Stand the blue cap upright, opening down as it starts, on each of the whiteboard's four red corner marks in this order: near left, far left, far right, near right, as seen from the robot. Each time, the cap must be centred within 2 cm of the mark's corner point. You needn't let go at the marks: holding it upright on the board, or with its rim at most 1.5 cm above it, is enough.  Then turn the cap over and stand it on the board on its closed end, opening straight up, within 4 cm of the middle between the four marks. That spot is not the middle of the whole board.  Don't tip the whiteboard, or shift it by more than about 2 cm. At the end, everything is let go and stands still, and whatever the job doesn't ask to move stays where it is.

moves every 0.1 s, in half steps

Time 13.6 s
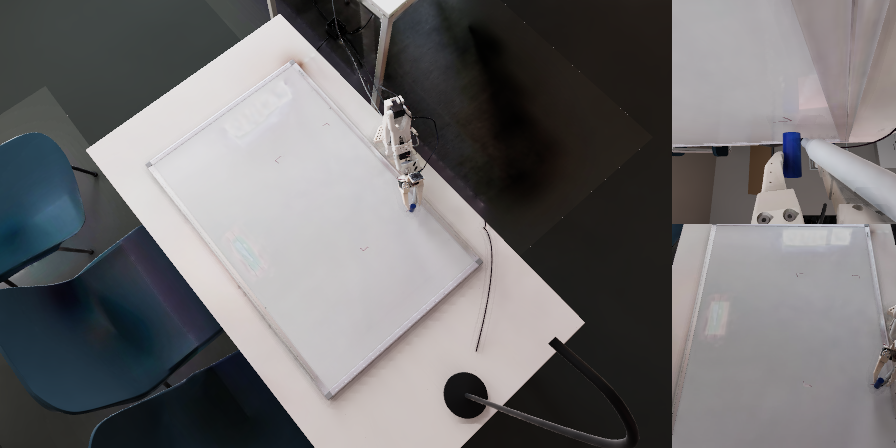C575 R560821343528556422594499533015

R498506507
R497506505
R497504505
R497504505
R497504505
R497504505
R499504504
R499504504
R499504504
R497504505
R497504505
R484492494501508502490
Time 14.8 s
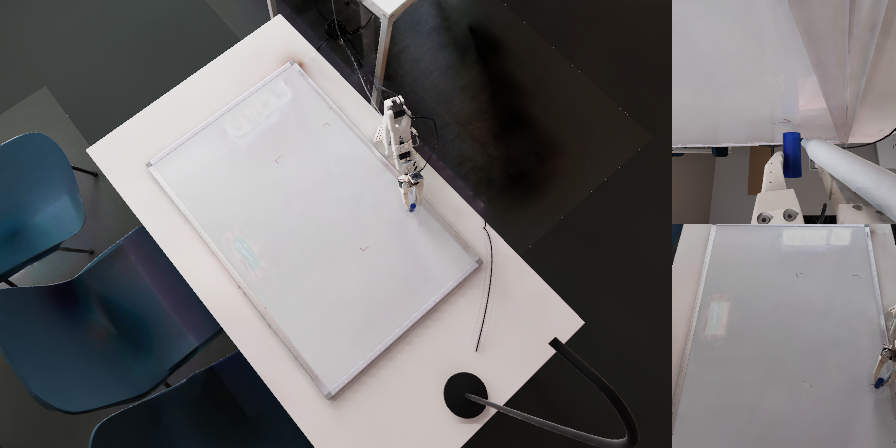C575 R559822343528557423594499534015

R469480485501514504490
R445476463499528502490
R428472441494540500490
R414488436499542502490
R408502436502540501490
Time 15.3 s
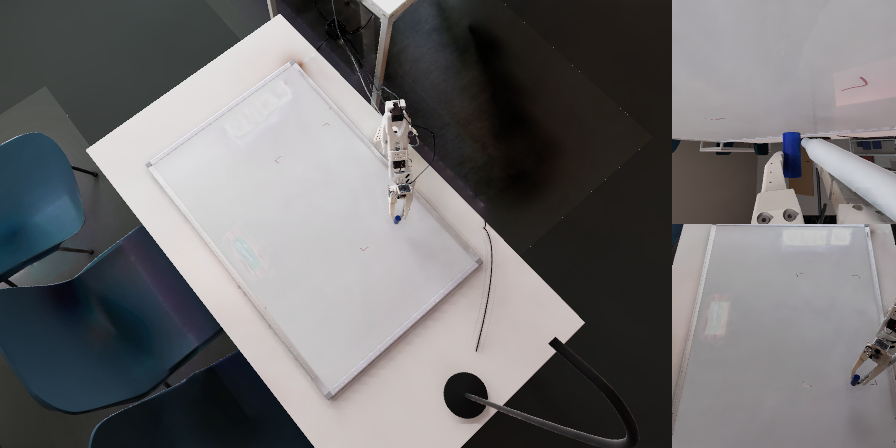C575 R545816331506556417600500507015

R406512434502538501490
R406516436502534501490
R414522440504530501490
R419526445504526501490
R443526466502516501490
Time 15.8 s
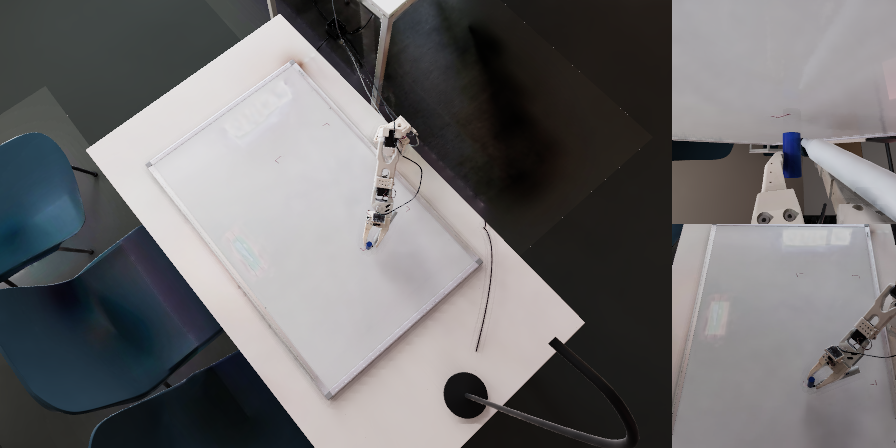C575 R525820314486557419598500483015

R465522485502510501490
R480514495
R483506498
R488504501
R490502503
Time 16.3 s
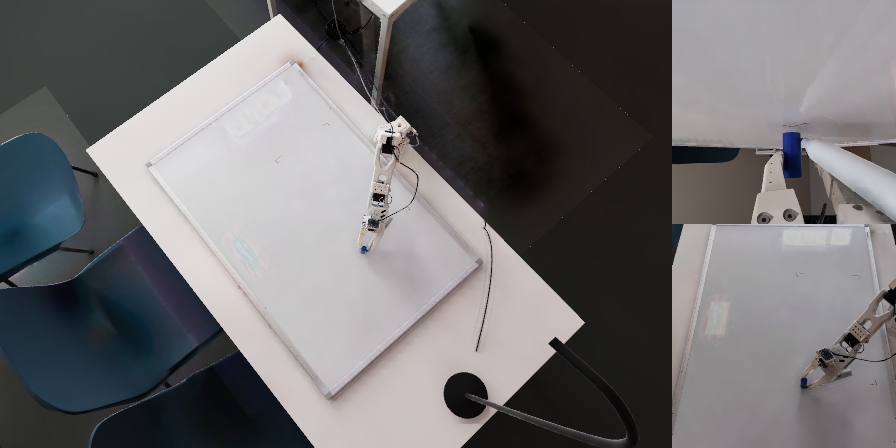C575 R522822312484557419598500480015

R490502503
R490502503
R490502503
R490500503
R490502503
R490502503
R490502503
R490500503
R490500503
R490502503
R490502503
R481494513501506502490
R473486524499510502490
R447484556500522500490
R422480581501532502490
